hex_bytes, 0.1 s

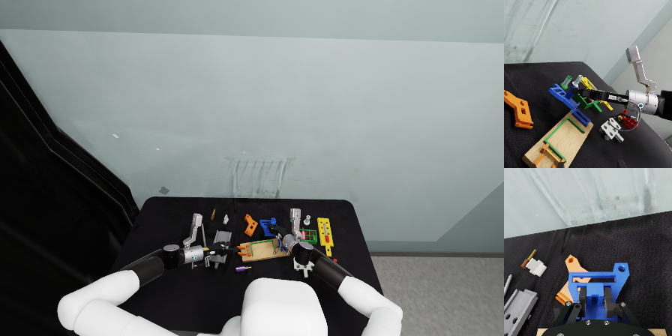R 133 1074 659, -40 45 80, 89 41 21, 20. L -63 1015 517, 85 36 38, 52 -55 -65, 66. Camera 1197, 2 71 70, 100 -3 0

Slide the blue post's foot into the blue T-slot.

7FA7CD7A98C080084EFFF80B82A8617428237A800C
